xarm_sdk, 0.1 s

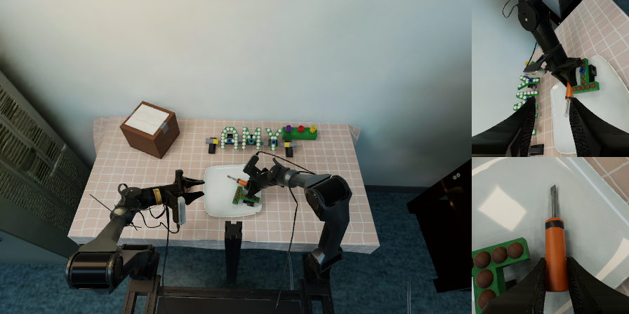R 308 -65 33, 27 42 -86, 85 -52 1, 20. L 205 109 208, 38 -87 -32, -64 0 -77, 34. Camera -190 -1 1019, 54 -1 -84, 1 -100 2
right.set_servo_cartesian([308.3, -64.8, 33.0, 179.3, -30.2, 58.9])
right.set_gripper_position(168)
left.set_servo_cartesian([204.8, 109.4, 207.9, -112.6, -33.4, -143.3])
left.set_gripper_position(291)

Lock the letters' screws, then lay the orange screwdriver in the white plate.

right.set_servo_cartesian([309.3, -64.1, 34.8, 179.0, -30.8, 59.3])
right.set_gripper_position(0)
left.set_servo_cartesian([204.8, 109.4, 207.9, -112.6, -33.5, -143.2])
left.set_gripper_position(296)
